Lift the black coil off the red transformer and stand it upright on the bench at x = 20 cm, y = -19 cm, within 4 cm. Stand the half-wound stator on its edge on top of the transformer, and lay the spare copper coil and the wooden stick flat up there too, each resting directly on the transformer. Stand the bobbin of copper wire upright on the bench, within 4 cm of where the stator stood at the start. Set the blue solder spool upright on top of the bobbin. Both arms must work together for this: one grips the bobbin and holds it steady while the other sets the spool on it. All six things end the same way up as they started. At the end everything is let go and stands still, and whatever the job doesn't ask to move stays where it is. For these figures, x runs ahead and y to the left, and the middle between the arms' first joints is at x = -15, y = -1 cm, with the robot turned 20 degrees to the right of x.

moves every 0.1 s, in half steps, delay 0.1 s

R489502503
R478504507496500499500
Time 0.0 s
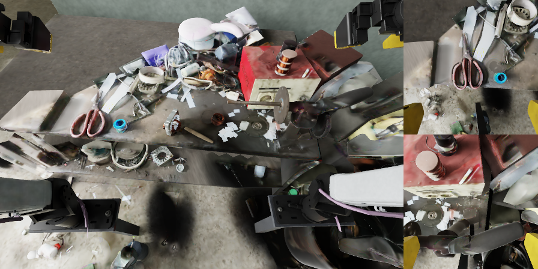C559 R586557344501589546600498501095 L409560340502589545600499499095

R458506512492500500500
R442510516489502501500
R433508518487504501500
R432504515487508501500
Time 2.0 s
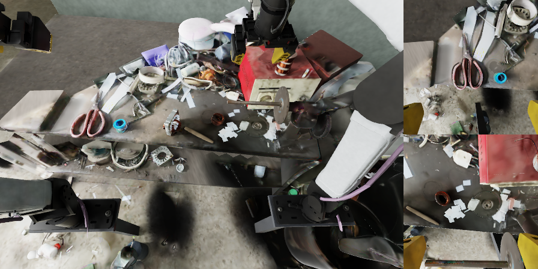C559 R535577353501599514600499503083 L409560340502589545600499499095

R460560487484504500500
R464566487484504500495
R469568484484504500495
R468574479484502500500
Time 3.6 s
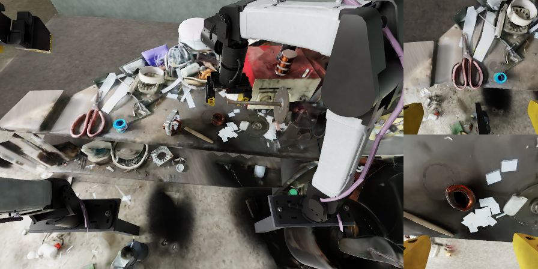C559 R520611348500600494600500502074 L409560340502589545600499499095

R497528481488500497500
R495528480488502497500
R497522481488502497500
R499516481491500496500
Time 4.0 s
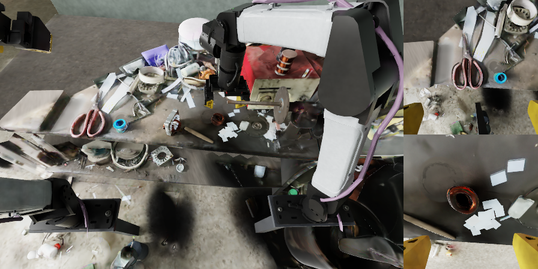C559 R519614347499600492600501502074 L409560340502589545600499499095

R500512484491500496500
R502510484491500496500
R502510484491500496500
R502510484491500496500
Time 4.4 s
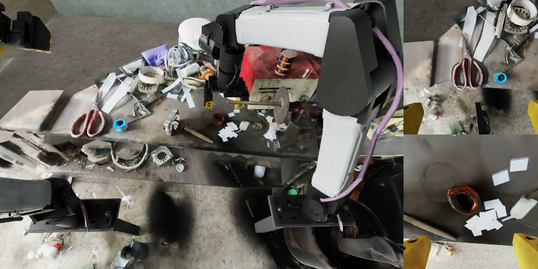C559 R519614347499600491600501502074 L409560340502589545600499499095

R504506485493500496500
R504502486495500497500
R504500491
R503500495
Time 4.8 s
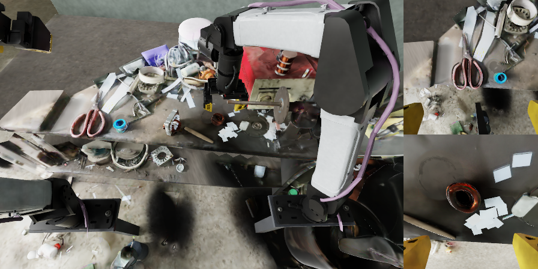C559 R519615345501599489600499502074 L409560340502589545600499499095

R503500497
hold
hold
hold
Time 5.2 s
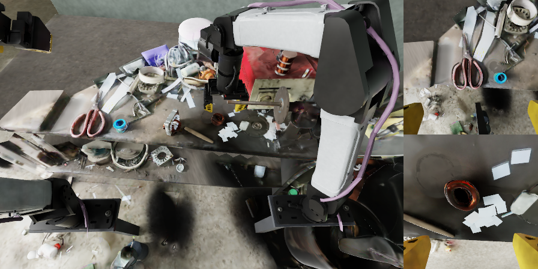C559 R519615345501599488600499502074 L409560340502589545600499499095

R498522501
R495544505
R489568510
R483582516
R480574522505500503500
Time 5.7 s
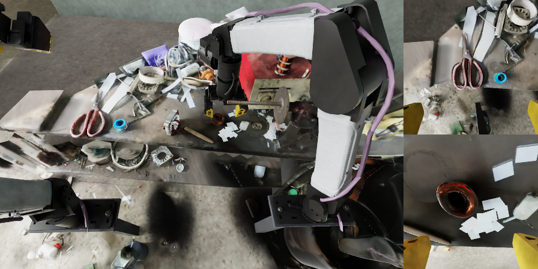C559 R520624344504599485600497502074 L409560340502589545600499499095

R479562524507500506500
R479540524509500506500
R482528520509500506500
R487516517507500506500
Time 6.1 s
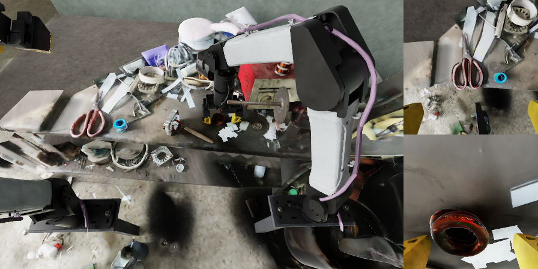C559 R518632345503599486600497502074 L409560340502589545600499499095

R491510512505500503500
R493506511
R494506509
R494506507
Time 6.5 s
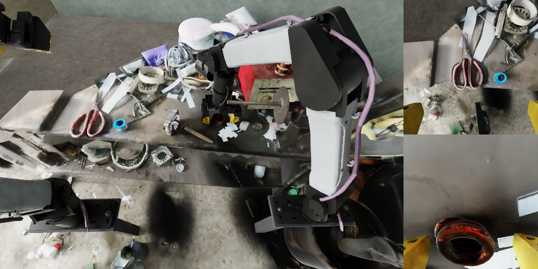C559 R518632346502599487600498502074 L409560340502589545600499499095

R494504507
R496504507502500501460
R497502505502500501460
R497502505501500502460
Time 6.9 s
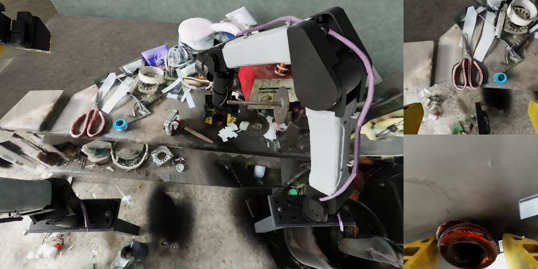C559 R518633346502599487600498502043 L409560340502589545600499499095

R497502505501500502460
R497502503501500502460
R497502503501500502460
R497480503
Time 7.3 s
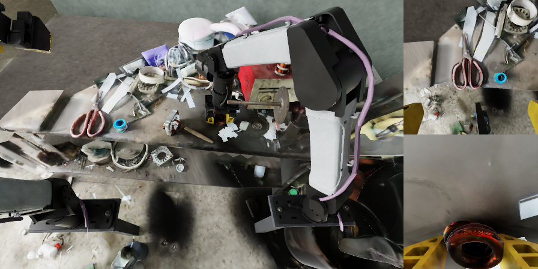C559 R518633346502599487600498502043 L409560340502589545600499499095

R497460503
R497424503
R497392503
R503404497
R509426490
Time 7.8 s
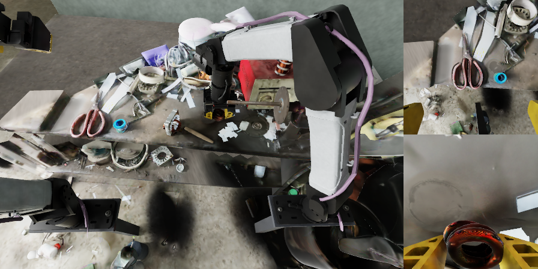C559 R515626349500599489600500502043 L409560340502589545600499499095

R515448483
R512456487
R506458491
R505458495
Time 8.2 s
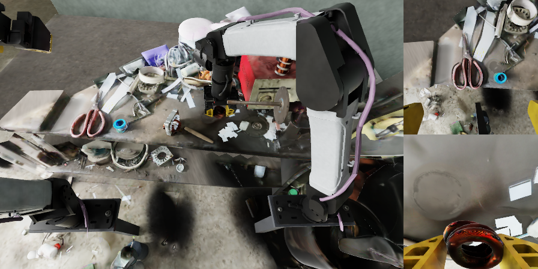C559 R517624347502599486600498502043 L409560340502589545600499499095

R503462497
R500470500
R502486501
hold
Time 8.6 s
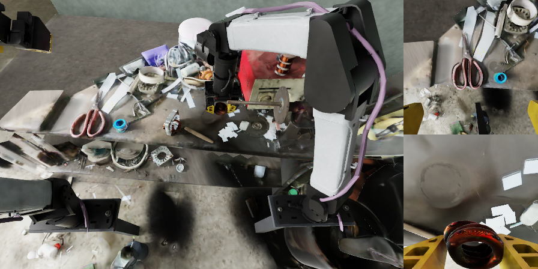C559 R517618347501599489600500502043 L409560340502589545600499499095

R502506501
R500506500
R500506500
R500506500
R500506500
R500506500
R500506500
R500506500
R500506500
R513486507504498499490
R523466514508494500490
R541430523516488500490
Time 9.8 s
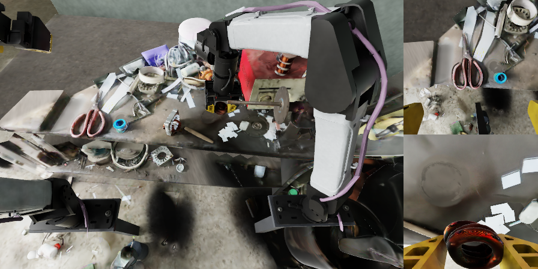C559 R517618347501599488600500502043 L409560340502589545600499499095

R559394534522482502490
R572364542531478500490
R575354544533474498490
R579360539533472494490
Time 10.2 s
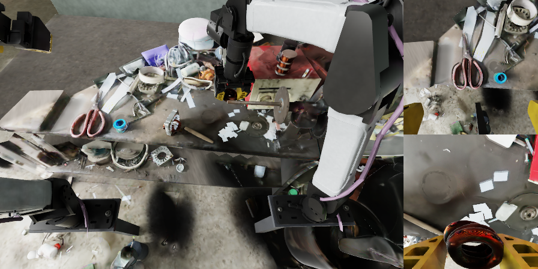C559 R525602353498600501600502508043 L409560340502589545600499499095

R580370533529472491490
R579380531526474488490
R577384529526476488490
R577392529524476486490
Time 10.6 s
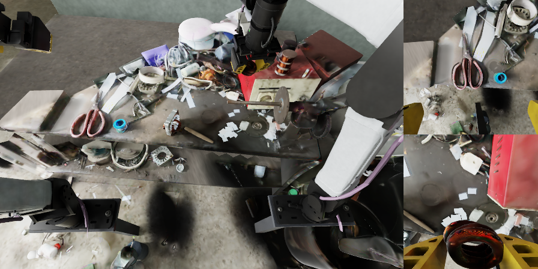C559 R536584360499599515598498518043 L409560340502589545600499499095

R580398527522476485490
R595404533523474481490
R607410540526472478490
R607442540521472476490
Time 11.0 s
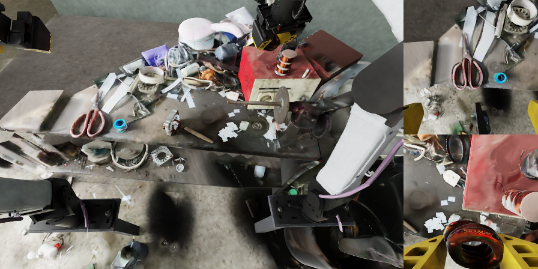C559 R549569366502596526596491526043 L409560340502589545600499499095

R600466538517472475490
R589480538516472477490
R558482532514476485490
R555494533510478486490
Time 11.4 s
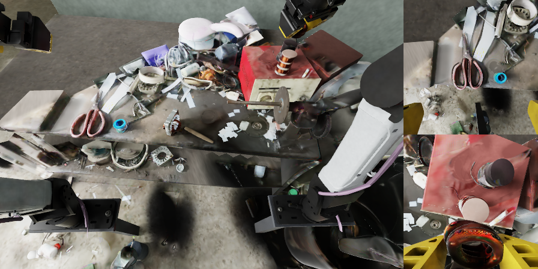C559 R565566371508595531592482534043 L409560340502589545600499499095

R559504534503478488490
R572516540497478487490
R555516535496484491490
R548534539494482492490
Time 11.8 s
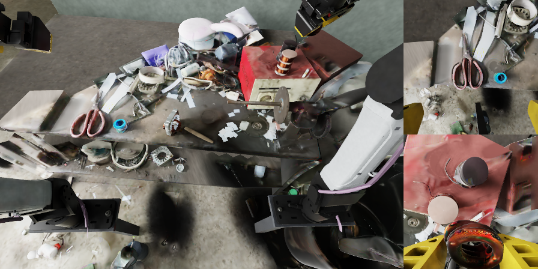C559 R576567374511595530589477540043 L409560340502589545600499499095

R542546538491480494490
R547554541489478495490
R549570544484484498490
R542582544479488501490
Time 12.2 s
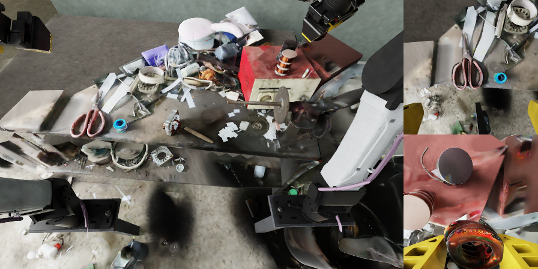C559 R583575378511597522585479548043 L409560340502589545600499499095

R521562537485490502490
R509558529485492502490
R503552519485494502490
R503552519485496502490
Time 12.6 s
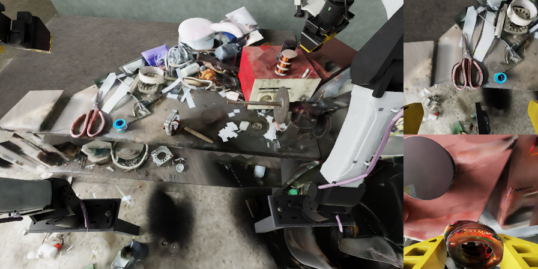C559 R586586382510599514584484552043 L409560340502589545600499499095

R505550514487496503490
R503546511487496503490
R504538507489498501490
R502534507491498502490
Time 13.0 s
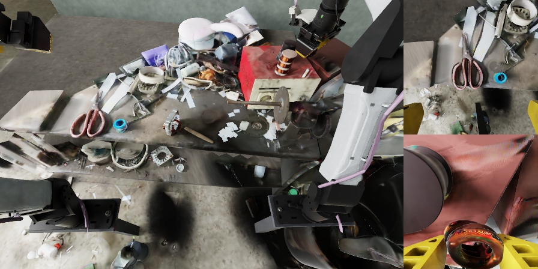C559 R587592384510599508584488553043 L409560340502589545600499499095

R502532507491498502490
R502522507493498502490
R503516505
R501512502
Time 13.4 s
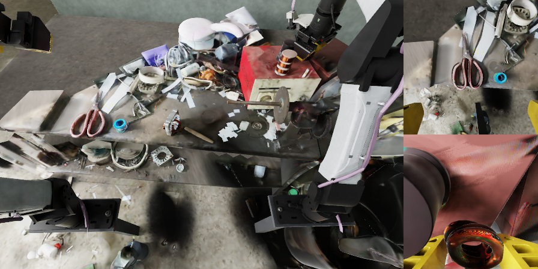C559 R587595385510599505584489554043 L409560340502589545600499499095

R502508501
R502508501
R502508501
R501514502
R501520502496498501490
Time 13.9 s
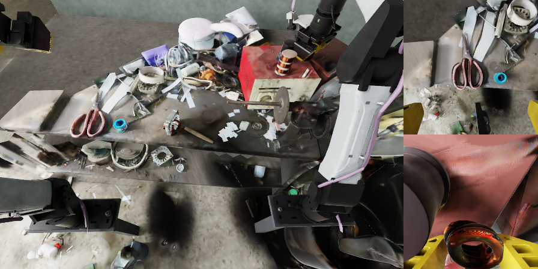C559 R587596385509600504583490554043 L409560340502589545600499499095

R499522504
R499524504494500500490
R499520502496500501524
R499514502498500501524
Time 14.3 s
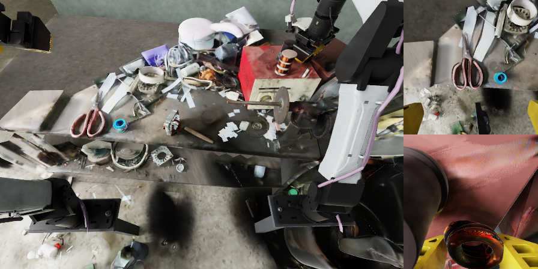C559 R587598385509600502583492555044 L409560340502589545600499499095

R499506502500500500522
R498506501
R499506502
R499506502
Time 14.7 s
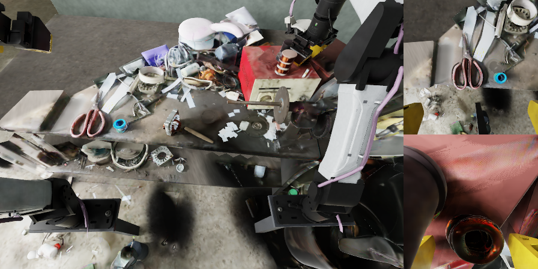C559 R587599385509600502583492555066 L409560340502589545600499499095

R498506499
R499504502
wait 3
R501488498502500499500
R501474496506500500500
R500444494515500500500
R501416490523500498500
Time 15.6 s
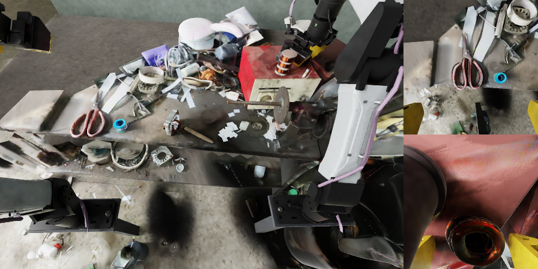C559 R587599385509600502583492555066 L409560340502589545600499499095

R492388492533506500500
R486368490540510504500
R477372494543518511500
R469390494543526517500
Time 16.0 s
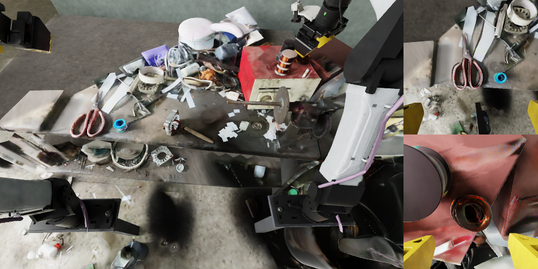C559 R586584384508598516585485551066 L409560340502589545600499499095

R458412495534530521500
R449426497526532526500
R446444500521530524500
R451458498517528523500
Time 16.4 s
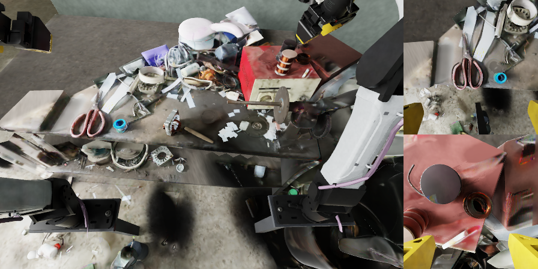C559 R580577383502597525592488537066 L409560340502589545600499499095

R460460496514526518500
R467464493512522516500
R474466495512518511500
R477472494512514509505
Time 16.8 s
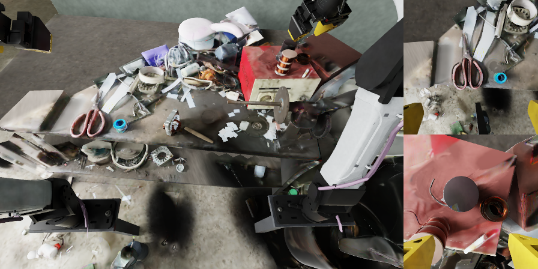C559 R575577382498596527596494528066 L409560340502589545600499499095

R479472494514512510505
R479472494516512508500
R480468497517510506500
R483466502517508506500
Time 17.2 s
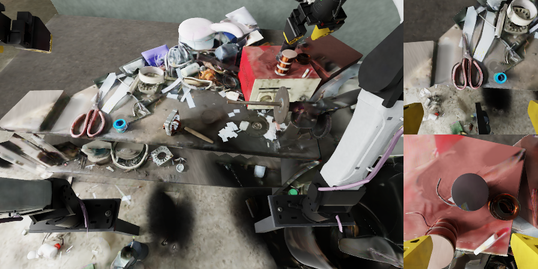C559 R573578381497596527597496523070 L409560340502589545600499499095

R488464505515506504500
R493466504514504504500
R493466502512502503500
R494466500512502503500
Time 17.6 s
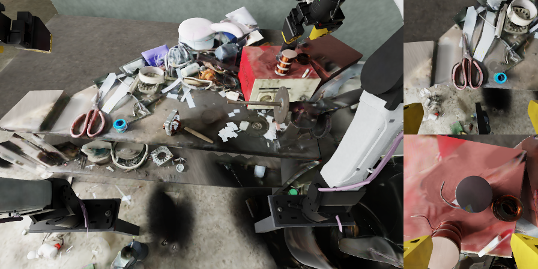C559 R572578381497596529598497522070 L409560340502589545600499499095

R494466498512502503500
R496468499512502501500
R496476499508502500500
R498490501
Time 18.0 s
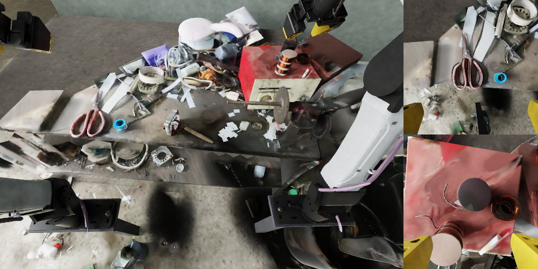C559 R572574381496594534598497521070 L409560340502589545600499499095

hold
R501506504
R503506505
R503506505
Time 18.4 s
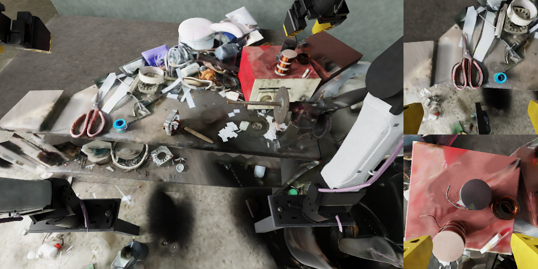C559 R571573381496594535598497521070 L409560340502589545600499499095

R503506505
R501506502
R501506502
R501508502
R501508502
R502504501
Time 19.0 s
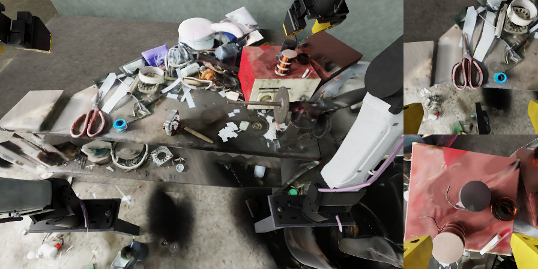C559 R572574381496594534598497520070 L409560340502589545600499499095

hold
hold
hold
hold
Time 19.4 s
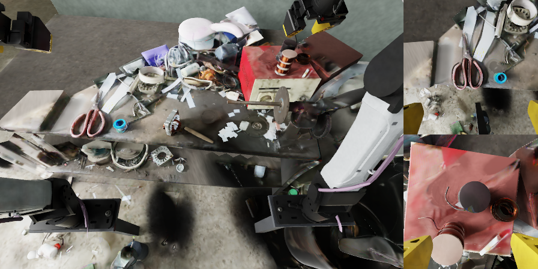C559 R572574381496594534598496520070 L409560340502589545600499499095

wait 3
R501522511498500501500
R500544523
R501570535493500502500
R501590544491500504500
R501572535493500504500
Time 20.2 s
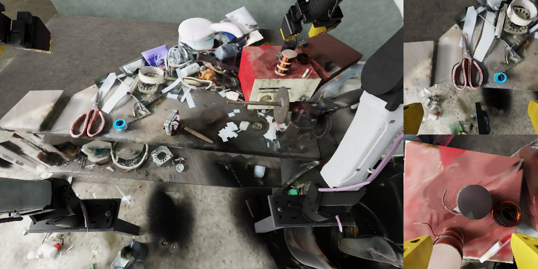C559 R572581385496595531598497520070 L409560340502589545600499499095

R498562531495500505500
R497550526
R498542524
R499542518497500505500
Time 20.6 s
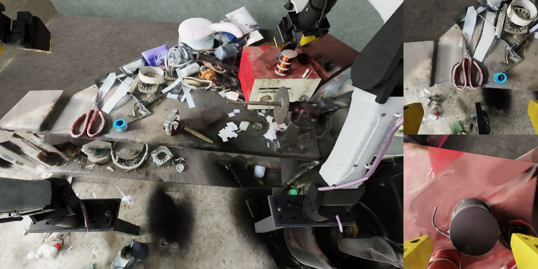C559 R571588389496596529598498521070 L409560340502589545600499499095

R499532512
R498520506
R501510504
R501504504
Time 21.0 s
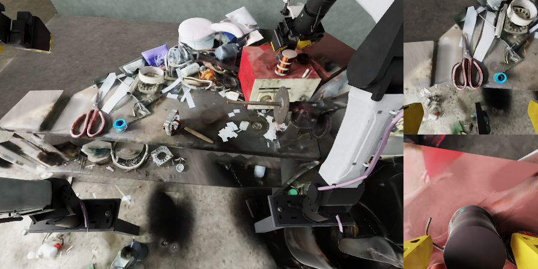C559 R571592390496596527598499521070 L409560340502589545600499499095

R501504504
R501504504
R501504502501500502460
R499504502501500502460
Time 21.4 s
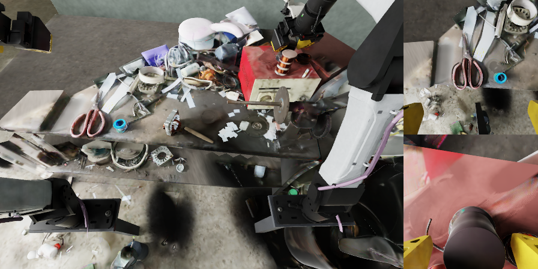C559 R571592391495596528598500521052 L409560340502589545600499499095

R500506500500500500460
R499506498500500500460
R499506498500500500460
R499506498500500500460
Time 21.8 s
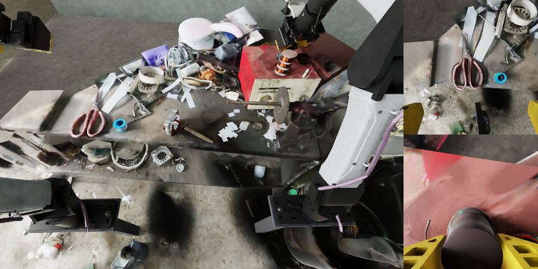C559 R571592391494596528598500520044 L409560340502589545600499499095

R499486496504500501490
R500466494508500500490
R499432487516500500490
R498398483525500500490
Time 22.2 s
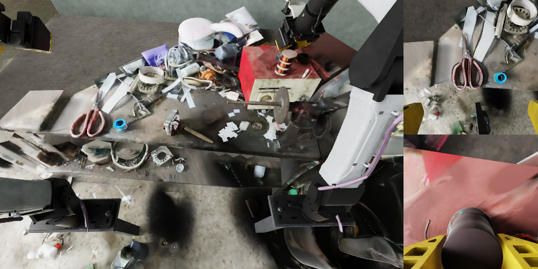C559 R571592391494596529598500520044 L409560340502589545600499499095

R498400483525500500490
R499404487525500500490
R498422491520500501490
R500440494515500500490
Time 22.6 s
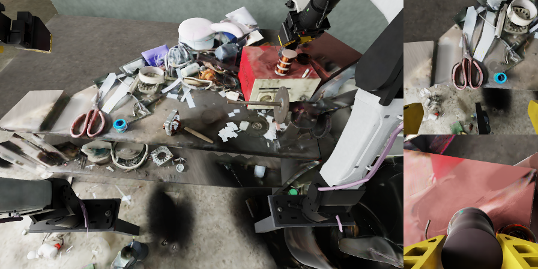C559 R571585389494594533598499520044 L409560340502589545600499499095

R499448496513500499490
R499450496513500499490
R499450498513500499490
R498454499513500499490
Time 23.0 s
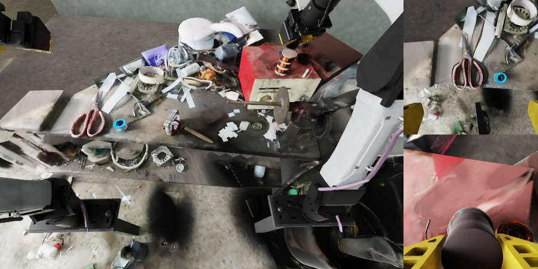C559 R571584388494594534598499520044 L409560340502589545600499499095

R499464502510500501490
R501480504506500500490
R501496504
R499506504
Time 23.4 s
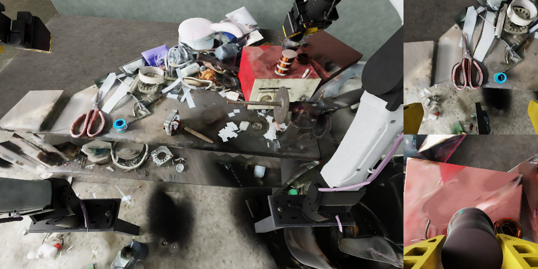C559 R571578388494592539598498520044 L409560340502589545600499499095

R501506504
R501506504
R501506504
R501508504
R501508502
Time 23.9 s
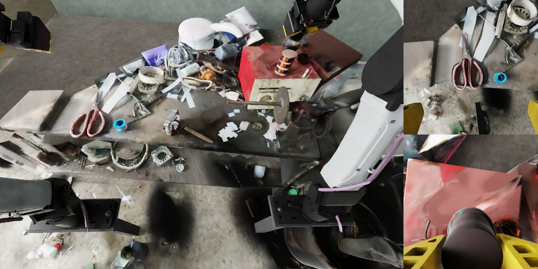C559 R571578388494592539598498520044 L409560340502589545600499499095

R501508502
R499508502
R499508502
R479506509500498500490
R457502516502494501490
R431502519502490501490
R411504518500488500490
R410506514498488501490
R415516502494490500490
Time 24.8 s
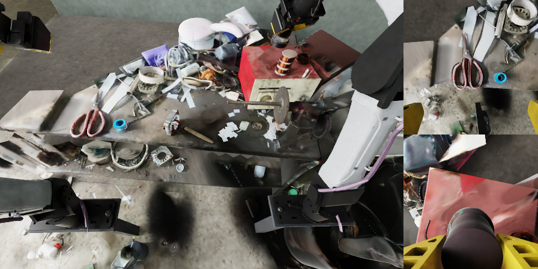C559 R558577392491591541596497528044 L409560340502589545600499499095

R420524491492492500490
R420528483492492498490
R440524486494494498490
R443530481494494498490
